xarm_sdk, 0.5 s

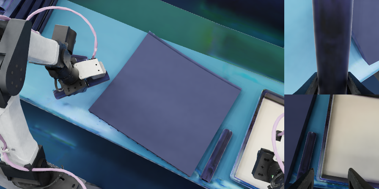R 290 -274 203, 51 8 -86, 14 -99 -1, 41. L 287 294 88, 11 -12 -99, -65 -76 2, 31. Camera 65 -25 959, 30 14 -94, 43 -90 0
right.set_servo_cartesian([289.9, -274.4, 202.8, -179.2, -30.8, 7.6])
right.set_gripper_position(389)
left.set_servo_cartesian([287.1, 294.3, 88.0, 179.0, -9.1, -40.6])
left.set_gripper_position(296)

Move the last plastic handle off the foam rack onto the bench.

right.set_servo_cartesian([289.8, -274.2, 202.8, -179.1, -30.8, 7.6])
right.set_gripper_position(391)
left.set_servo_cartesian([285.2, 358.2, 95.9, 179.7, -11.4, -52.5])
left.set_gripper_position(189)
